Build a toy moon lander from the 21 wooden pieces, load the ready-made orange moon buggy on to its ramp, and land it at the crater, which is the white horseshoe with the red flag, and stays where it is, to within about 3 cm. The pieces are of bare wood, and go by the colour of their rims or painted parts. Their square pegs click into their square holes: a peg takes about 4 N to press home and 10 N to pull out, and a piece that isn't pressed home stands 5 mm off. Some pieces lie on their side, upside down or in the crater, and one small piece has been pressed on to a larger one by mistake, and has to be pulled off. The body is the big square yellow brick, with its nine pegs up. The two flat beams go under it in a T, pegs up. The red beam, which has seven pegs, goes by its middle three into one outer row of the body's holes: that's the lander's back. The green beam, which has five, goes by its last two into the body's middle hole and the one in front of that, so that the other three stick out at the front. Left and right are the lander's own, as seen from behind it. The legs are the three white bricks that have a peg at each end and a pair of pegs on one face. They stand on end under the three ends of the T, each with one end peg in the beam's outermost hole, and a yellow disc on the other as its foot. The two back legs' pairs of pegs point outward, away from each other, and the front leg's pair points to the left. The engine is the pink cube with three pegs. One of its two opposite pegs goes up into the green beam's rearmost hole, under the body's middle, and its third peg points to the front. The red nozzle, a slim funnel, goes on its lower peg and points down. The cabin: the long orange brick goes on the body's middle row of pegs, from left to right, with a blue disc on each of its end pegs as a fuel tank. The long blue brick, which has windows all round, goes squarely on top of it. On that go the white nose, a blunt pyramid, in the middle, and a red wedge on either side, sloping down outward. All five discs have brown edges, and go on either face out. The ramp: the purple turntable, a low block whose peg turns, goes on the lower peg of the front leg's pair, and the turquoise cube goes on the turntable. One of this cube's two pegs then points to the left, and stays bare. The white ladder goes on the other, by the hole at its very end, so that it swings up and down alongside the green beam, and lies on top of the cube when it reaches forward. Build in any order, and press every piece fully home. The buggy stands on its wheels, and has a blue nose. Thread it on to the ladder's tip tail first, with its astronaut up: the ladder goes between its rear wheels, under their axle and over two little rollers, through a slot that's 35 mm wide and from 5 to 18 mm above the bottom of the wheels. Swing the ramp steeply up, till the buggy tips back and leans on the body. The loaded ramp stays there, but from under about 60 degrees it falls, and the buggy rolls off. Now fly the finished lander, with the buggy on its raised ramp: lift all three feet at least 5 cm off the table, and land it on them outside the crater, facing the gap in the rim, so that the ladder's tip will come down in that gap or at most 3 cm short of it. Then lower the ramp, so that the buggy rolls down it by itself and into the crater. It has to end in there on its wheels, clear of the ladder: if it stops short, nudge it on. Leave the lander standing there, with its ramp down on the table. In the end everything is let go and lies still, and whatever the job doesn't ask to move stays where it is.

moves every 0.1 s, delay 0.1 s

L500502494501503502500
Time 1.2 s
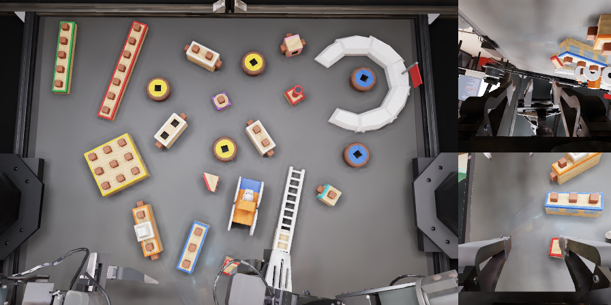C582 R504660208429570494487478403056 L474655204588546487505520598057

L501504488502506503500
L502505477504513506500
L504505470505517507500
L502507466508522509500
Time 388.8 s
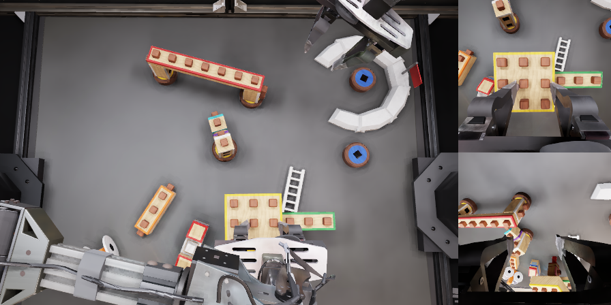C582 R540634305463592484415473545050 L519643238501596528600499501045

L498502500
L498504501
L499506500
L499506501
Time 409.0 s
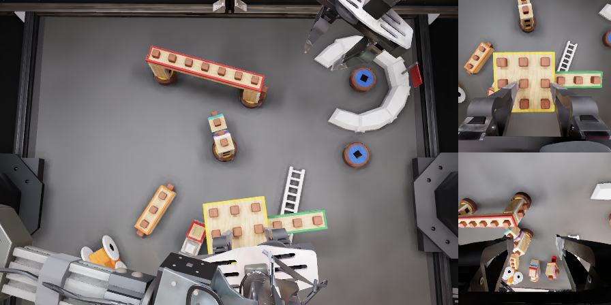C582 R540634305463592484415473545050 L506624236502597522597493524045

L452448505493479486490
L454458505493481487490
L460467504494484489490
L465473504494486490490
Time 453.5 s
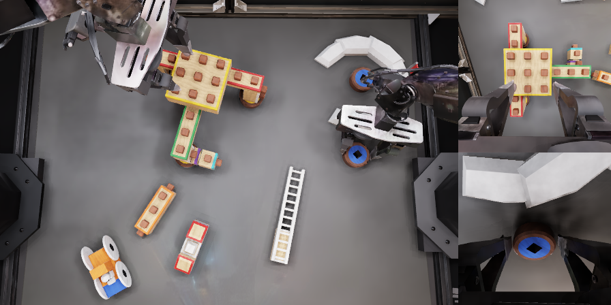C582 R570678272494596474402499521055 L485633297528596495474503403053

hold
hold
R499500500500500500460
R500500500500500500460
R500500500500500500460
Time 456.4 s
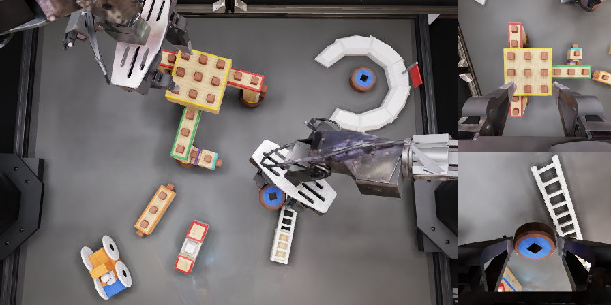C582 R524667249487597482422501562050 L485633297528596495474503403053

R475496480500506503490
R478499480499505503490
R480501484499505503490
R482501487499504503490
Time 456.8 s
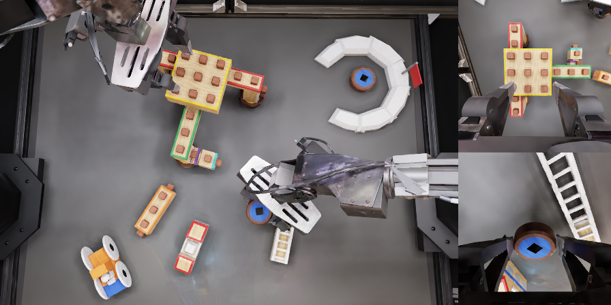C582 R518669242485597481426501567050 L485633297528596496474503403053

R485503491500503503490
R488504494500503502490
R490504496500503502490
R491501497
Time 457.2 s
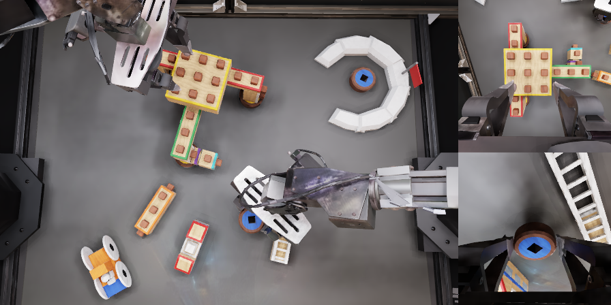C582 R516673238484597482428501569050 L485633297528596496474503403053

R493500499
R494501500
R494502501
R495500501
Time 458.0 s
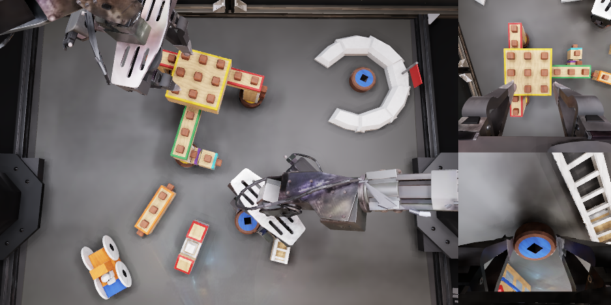C582 R514676238483597482429501570050 L485633297528596496474503403053

R499497501
R499498501
R499497501
R499497501
R499497501
R499497501
R499497500
R498496500
R498497501
R499497501
R499498501
R499498501
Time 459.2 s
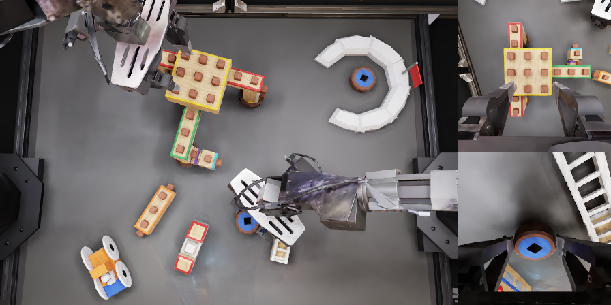C582 R514676238482597482429500570050 L485633297528596496474503403053

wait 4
R499502501
R500505502
R501507501
R502508501
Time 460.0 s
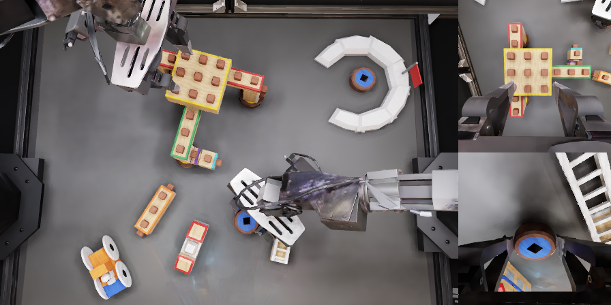C582 R513676238481596482429499570050 L485633297528596496475503403053

R502508500
R503508499
R503508500
R503508501
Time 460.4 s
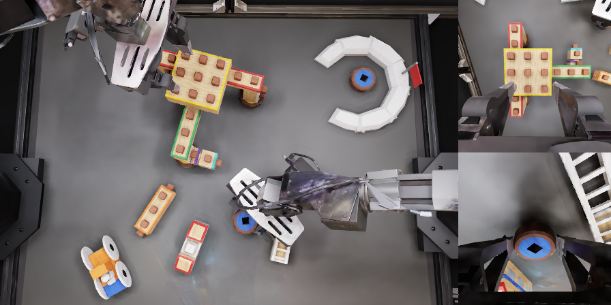C582 R513676238480596482429499570050 L485633297528596496475503403053

R503508500
R503506500
R502503500
R501502500
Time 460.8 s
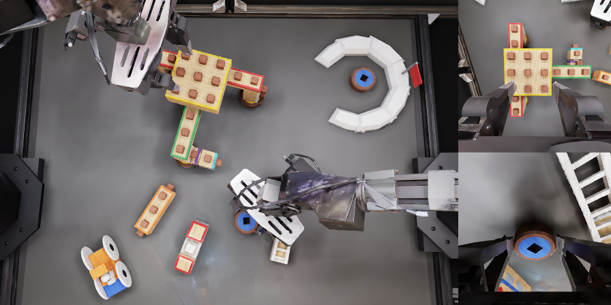C582 R514677238482597482428500570050 L485633297528596496475503403053

hold
hold
R500501501500500500514
R500501500500500500506
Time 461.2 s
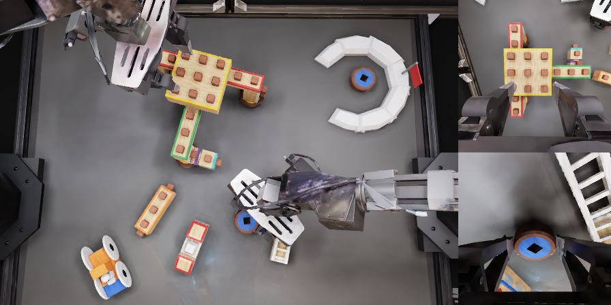C582 R514678238482597482428500570051 L485633297528596496475503403053

R500501501500500500505
hold
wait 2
R501493501 L499503492501503502500
R502485502 L500505485502506504500
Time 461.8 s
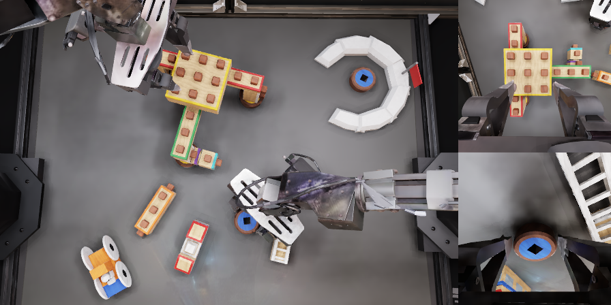C582 R514678238482597482428500570055 L485633297528596496474503403053

R505470504501496502500 L498508470505512508500
R506457506501494504500 L497510458507517510500
R512448505504484506500 L493514446511524513500
R518444503506475508500 L489514441514529515500
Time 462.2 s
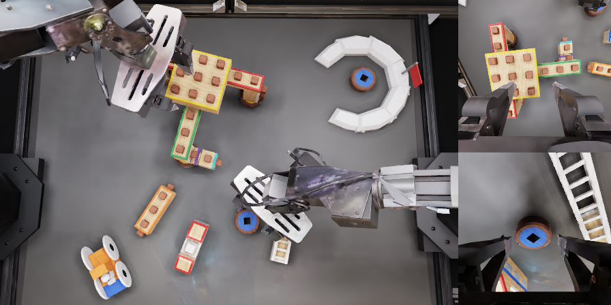C582 R517667239482597481422497563055 L484636285517599499457507410053

R521448501508470509500 L485514442516531515500
R522453501508469509500 L482513445517531515500
R523459501509468508500 L480513451518531514500
R524461502509469508500 L480514455519531514500
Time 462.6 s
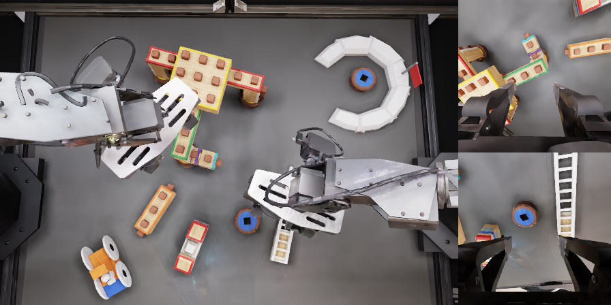C582 R525651240479596483405484526055 L479640266503599515426512434053

R526464502510469508500 L480517460520530512500
R527465503510469508500 L481520463521530511500
R528467503511469508500 L481523467521531509500
R529469503511469507500 L483524470521532507500
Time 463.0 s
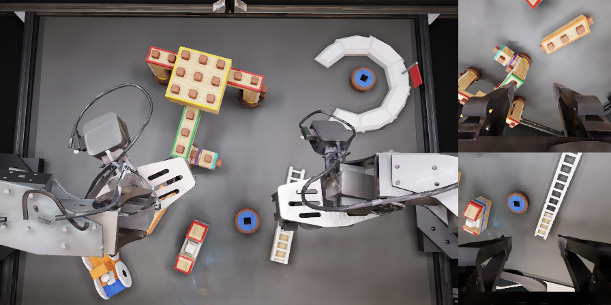C582 R536638241476596486406473480055 L472647251501592540405513473053

R525474503509474506500 L484526472521533506500
R522479503508478505500 L484527473520533505500
R516485503506484504500 L485527474519533504500
R512489502505488503500 L484526475519534504500
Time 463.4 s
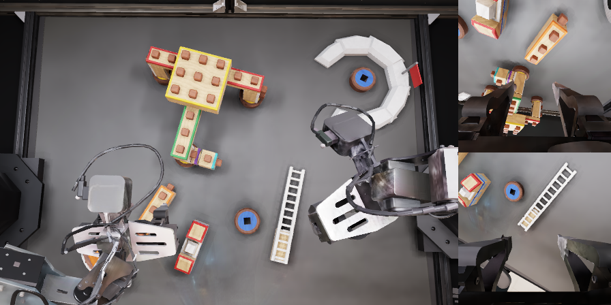C582 R543631242474596487416471454055 L467654241516581556402510514053

R506493502503494502500 L486523479517531504500
R503497501 L487523483515528504500
L491522489512523503500
L494523494510519502500
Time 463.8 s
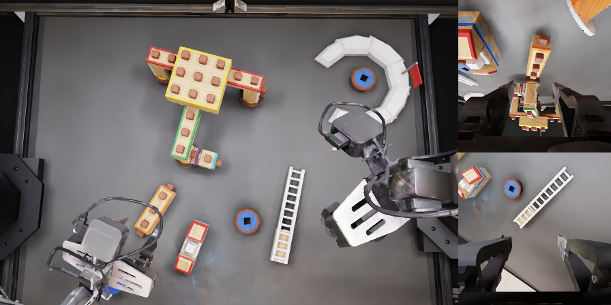C582 R545630243473596488418471451055 L464660235532574559410505543053

L497521502508512502500
L500520507506507502500
L499515507504503502500
L498510505503502502500
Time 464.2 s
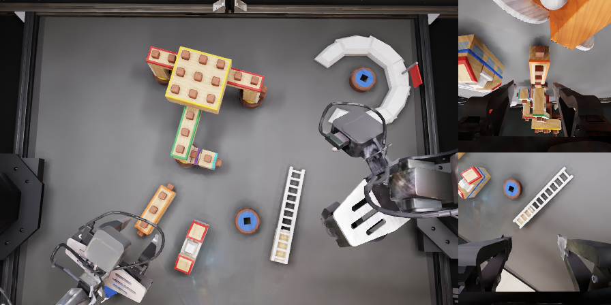C582 R545630243473596488418471451055 L465665235538571559415503552053

L496507506503501503500
R499498500 L497506506503500502500
L497506506503500502500
R499498500 L497505506503500502500
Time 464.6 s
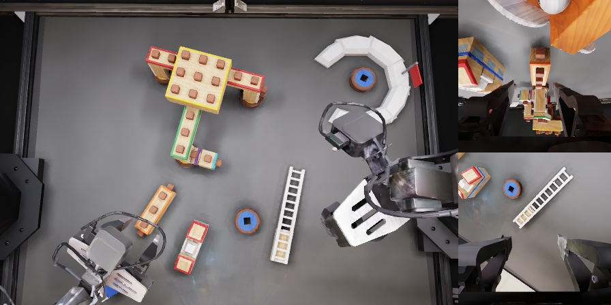C582 R545631243473596488418471450055 L465665235538571559415502553053

L497504505
L498502503
R498498500 L499501502
R499499500
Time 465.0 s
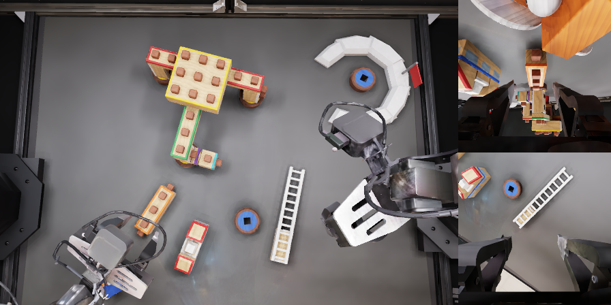C582 R545630243473596488418471450055 L464666236537571560415500553053

hold
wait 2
L502506504
L504511508
L507513511
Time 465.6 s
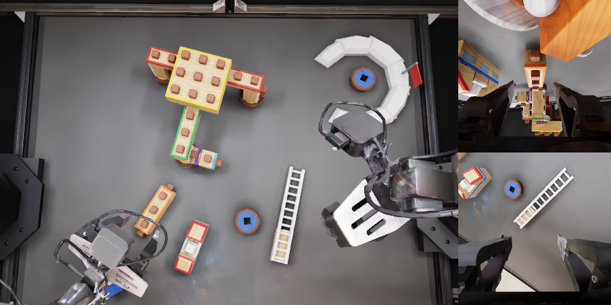C582 R544630243473596488418471450055 L465668237537570560415499553053

L507513510
L507511508
L505507505
L503506504
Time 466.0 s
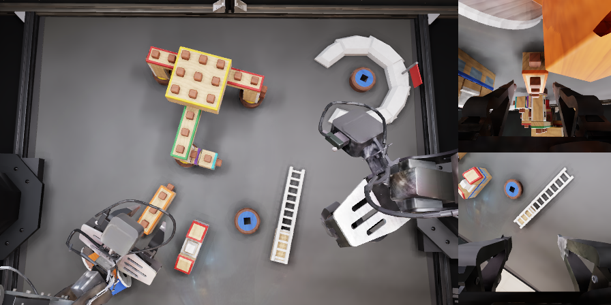C582 R544630243473596488418471450055 L467672241537570561415499553053

L503506504
L503506504
L503505504
L502505503
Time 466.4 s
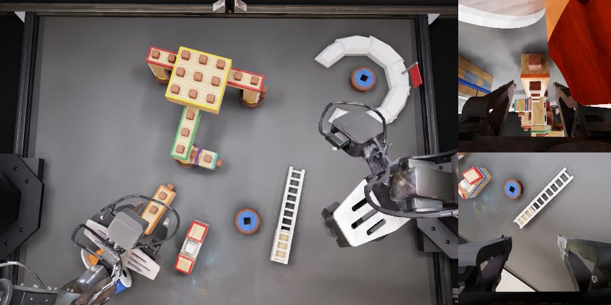C582 R544630243473596488418471450055 L468674242537570561415499553053

L502505503
L502504502
L502501501
hold
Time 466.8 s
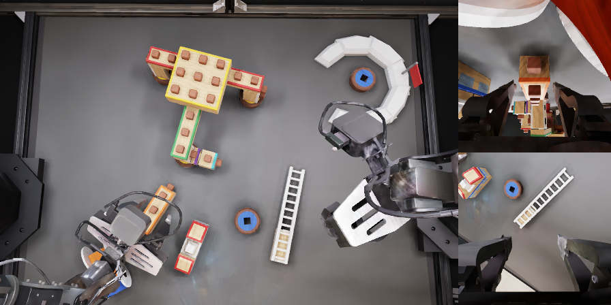C582 R544630243473596488418471450055 L468675243537570561415499553053

hold
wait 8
L500499500499500500460
L500500500499501501460
L500499500500500500460
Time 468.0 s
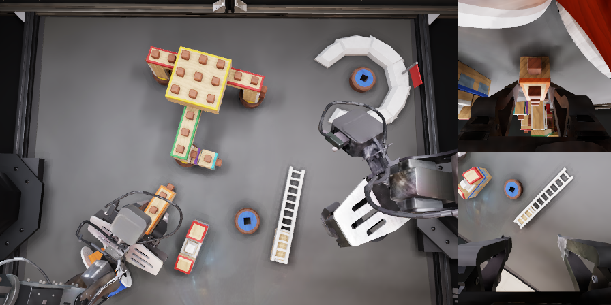C582 R544630243473596488418471450055 L468675243537571560415500553031

L500499500500500500469
L500499499500500500469
L500499499500501500469
R503499500501497500500 L501491499
R506496501502494501500 L501484500
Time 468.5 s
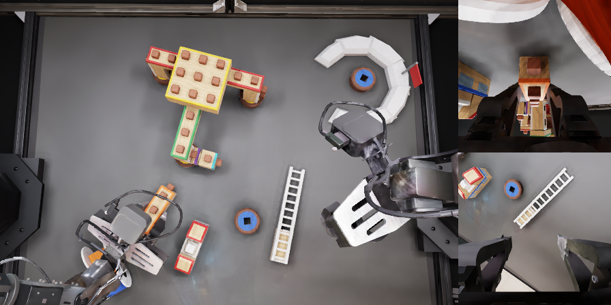C582 R544630243473596488419471450055 L468674243537571560415500553031

R512493502504489502500 L503471502500495500490
R516489503505486503500 L506461504499490501490
R519489503506485502500 L511455507494479503490
R520491504506486501500 L513454508490471506490
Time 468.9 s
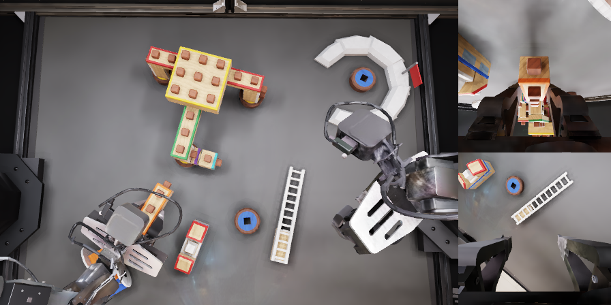C582 R548626244471595489429471436055 L469663245528573562410497544031

R517495503505488501500 L513457503485469510490
R514497502504491500500 L512461497481470512490
R509500502502495500500 L512464488476476513490
R506503501 L512466483473480513490
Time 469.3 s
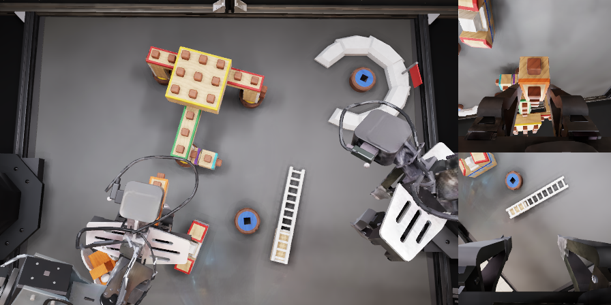C582 R552623245470595491437473427055 L472649244496586550401489511031

R504503500 L517471478469486512490
R503503500 L521476476467490511490
R503504501 L529486476465493507490
R503504500 L534494478464495504490
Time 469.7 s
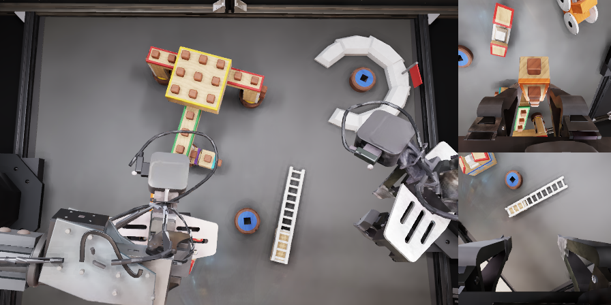C582 R553624245470595491438473426055 L477641237478597512403477504031

R502503500 L541505483463495500490
L546511485463495497490
L550514492465493493490
L553514496466492491490
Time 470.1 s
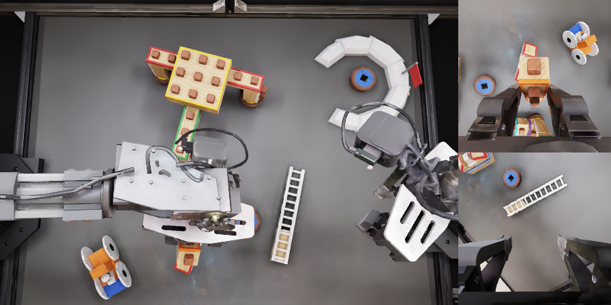C582 R553624245471595491438474426055 L493645232481591463402482508031

L550511502470491490490
L547508506474490489490
L541509508479490490490
L537511508483491490490
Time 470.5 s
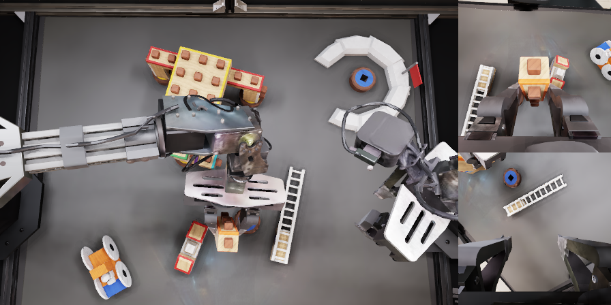C582 R553624245471595491438474426055 L505650234493579439400493502031

L528513506488494492490
L521513505492495493490
L514512502495497496490
L509510501498498497490
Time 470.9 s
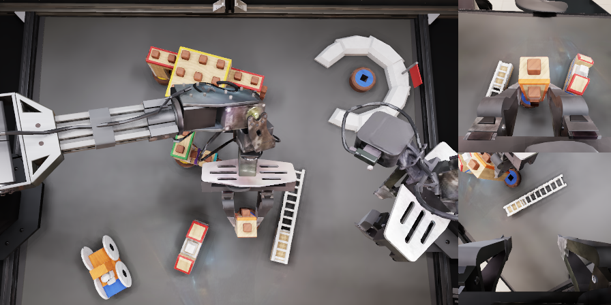C582 R553624245471595491438474426055 L512656236502572431400499497031

L506508500
L505505499
L504503499
L503501498
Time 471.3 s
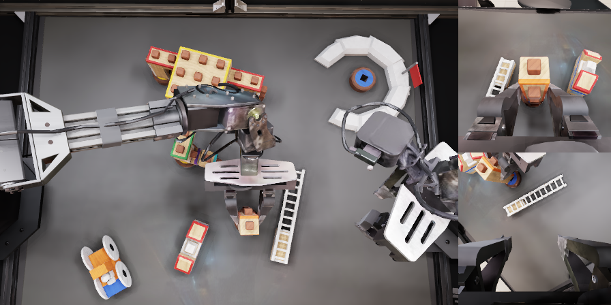C582 R553624245471595491438474426055 L512659237502572431400500496031

L503499498
L503498499
L503498499
L503498498
L503498499
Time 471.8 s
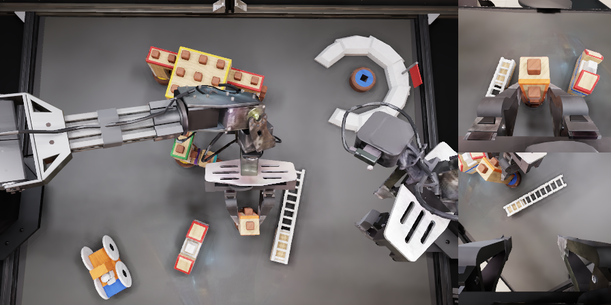C582 R553624245471595491438474426055 L513659236503572430400500496031

L502499500
L501498500
hold
L502500501499500499490
L503500502
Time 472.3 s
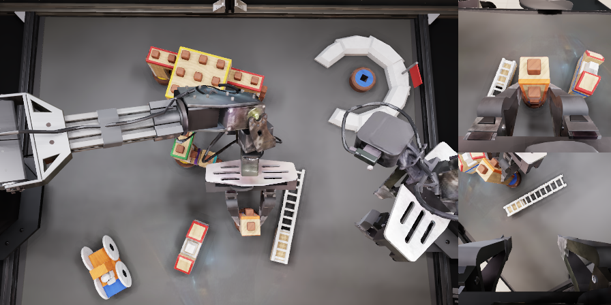C582 R553624245471595491438474426055 L513659236504571430400501496031

L502500502
L502499503
L502498501
L502499502
L502502502499499500490
L500506502
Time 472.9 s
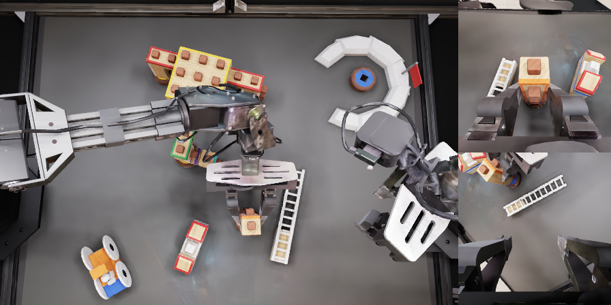C582 R553624245471595491438474426055 L513660236504570429400501495031

L500504500
L499505500500500501490
L499507500
L498506500
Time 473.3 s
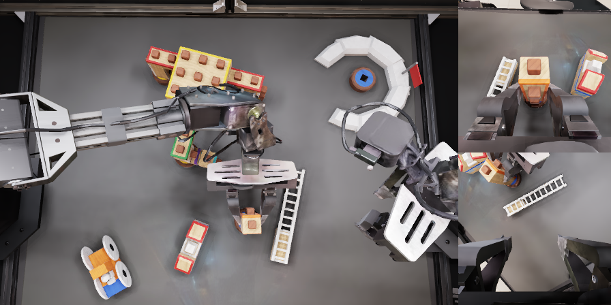C582 R553624245471595491438474426055 L514660236504570428400501495031

L498506500
L498506500
L498506499
L498505499
L498505499
L498506500
L498505500
L498505500
L498505500
L499504500
L499505501
L498504500
L498505500
L500499501
L500495501501500499490
L499495499
L498496498501501500490
L498495498
L499494498
L498496499
L499497499
L499498498500500501490
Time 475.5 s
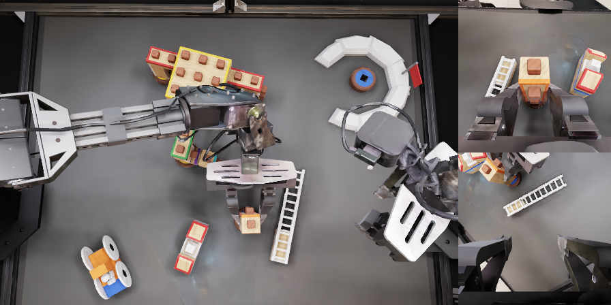C582 R553624245471595491438474426055 L513661237503571429400500496031

L500499496
L500500496
L500503496498500501490
L500502496
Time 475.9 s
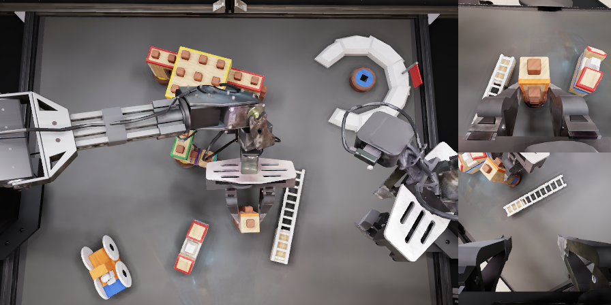C582 R553624245471595491438474426055 L513662237503571430400499496031

L500501496
L500500496
L500500496
L500499496
L500500496
L500501497
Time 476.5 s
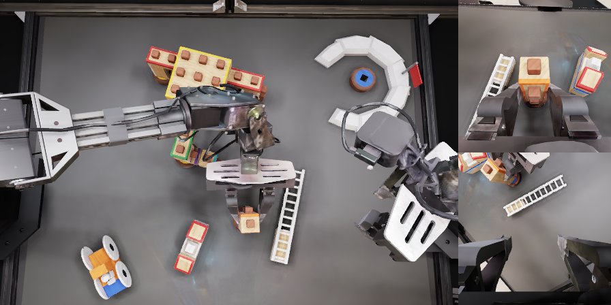C582 R553624245471595491438474426055 L513662237503570429400499495031

L500500497
L500500497
L500499498
hold
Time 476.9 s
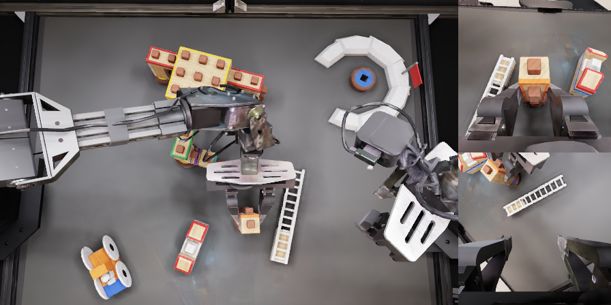C582 R553624245471595491438474426055 L513662236503570428400499495031

L499506501
L499510502501499500490
L499510502
L499511503
L499512504
L498514504
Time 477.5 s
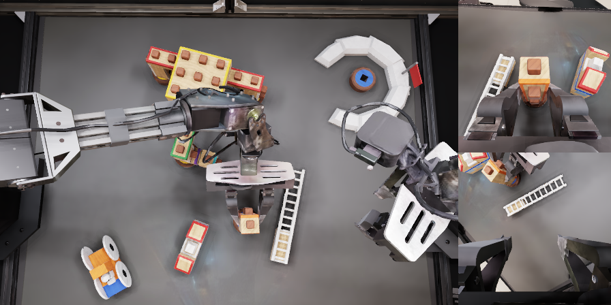C582 R553624245471595491438474426055 L513663236503570428400500495031

L499516505502498501490
L498515505
L499515505
L499513504
